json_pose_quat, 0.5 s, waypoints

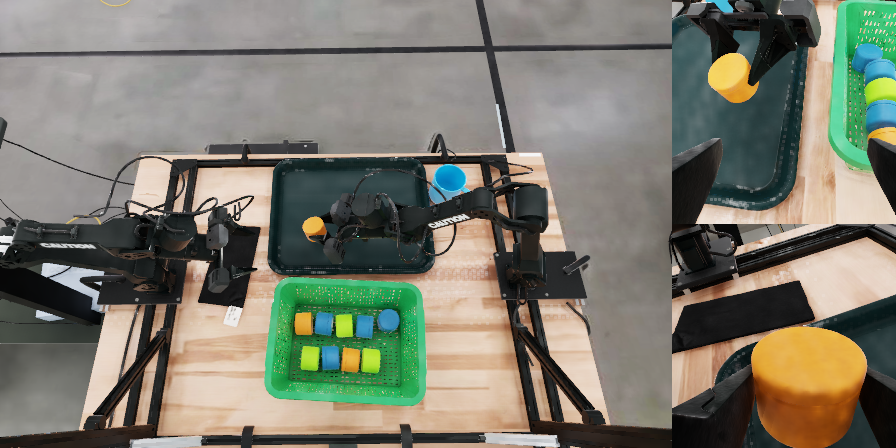R 107 59 117, 17 88 -44, 95 -27 -18, 51. L 18 201 197, 10 -83 -54, -99 -12 0, 80. Camera -301 4 1036, 42 1 -91, -1 -100 -1
{"right": {"position": [0.107, 0.059, 0.117], "rotation": [0.378, -0.705, -0.471, -0.371], "gripper": 0.051}, "left": {"position": [0.018, 0.201, 0.197], "rotation": [0.316, 0.657, -0.582, 0.360], "gripper": 0.080}}

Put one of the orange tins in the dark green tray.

{"right": {"position": [0.241, 0.037, 0.077], "rotation": [0.328, -0.688, -0.418, -0.495], "gripper": 0.038}}
